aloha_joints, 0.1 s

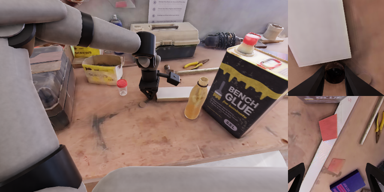R joints 3 155 4 -83 76 -63 -87, 472 -389 321, 9 20 -98, 86 49 18, 89. L joints 46 169 82 -110 71 39 -50, 487 31 16, -1 -8 -100, -98 18 -1, 29. Torso joints 536. Base. Camera 64 59 439, 70 0 -71, 0 -100 0
[0.809, 2.947, 1.435, -1.927, 1.231, 0.673, -0.874, 0.32, 0.060, 2.702, 0.070, -1.455, 1.335, -1.094, -1.526, 0.99, 0.536, 0.000, 0.000, 0.000]

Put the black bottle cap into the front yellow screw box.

[0.809, 2.949, 1.435, -1.927, 1.231, 0.673, -0.874, 0.00, 0.060, 2.702, 0.070, -1.455, 1.335, -1.094, -1.526, 0.99, 0.536, 0.000, 0.000, 0.000]
